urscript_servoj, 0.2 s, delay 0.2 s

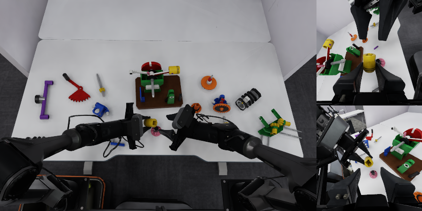R joints 36 83 -28 -70 -28 54, 221 -33 146, 31 77 -56, 88 -45 -13, 55. L joints -33 92 -27 51 -29 5, 239 36 109, 37 -71 -60, -88 -7 -46, 32. Camera -1 3 849, 39 -1 -92, 1 -100 2
servoj([0.6225, 1.4463, -0.4932, -1.2139, -0.4815, 0.9494]) # right
rq_move(114) # right
servoj([-0.5676, 1.6045, -0.4785, 0.8957, -0.5132, 0.0896]) # left
rq_move(174) # left

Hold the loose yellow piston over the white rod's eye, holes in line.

rq_move(111) # right
servoj([-0.5822, 1.6420, -0.5308, 0.9399, -0.5643, 0.1116]) # left
rq_move(255) # left
